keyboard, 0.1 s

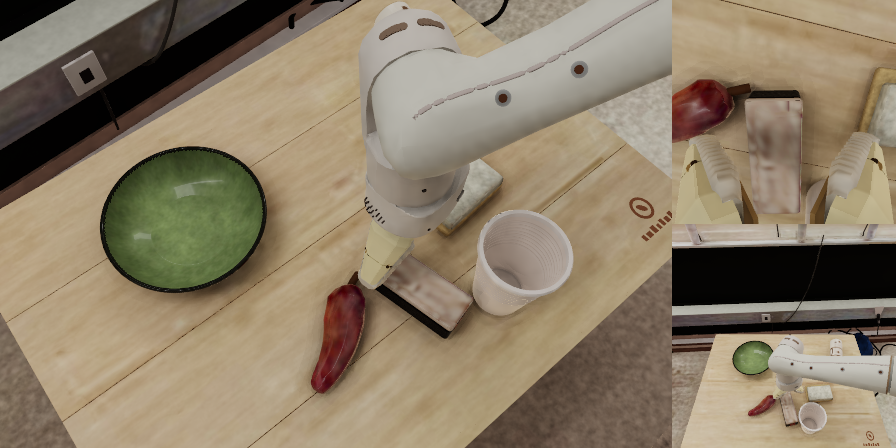R 79 620 292, 0 100 0, 63 0 78, 95. Camera 704, 1 89 46, 100 -1 0

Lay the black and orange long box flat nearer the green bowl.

> r1 x1
